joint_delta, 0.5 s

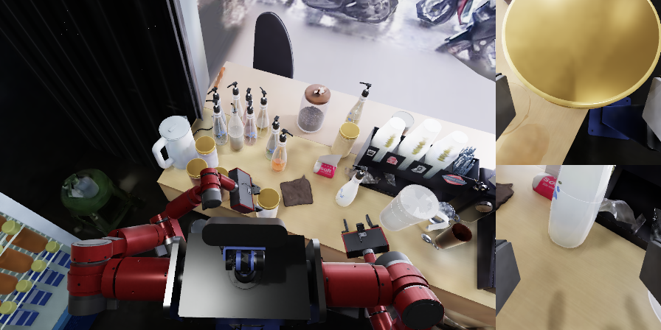R joints 52 -91 78 116 -50 -14 -154, 291 -434 97, 93 1 -37, 13 -95 29, 78. L joints -117 -113 152 -100 -23 95 6, 347 -31 169, 7 -59 -81, -99 -12 0, 78. Camera -128 -8 1232, 51 1 -86, 3 -100 0

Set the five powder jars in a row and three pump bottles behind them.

L509494486407545584434500
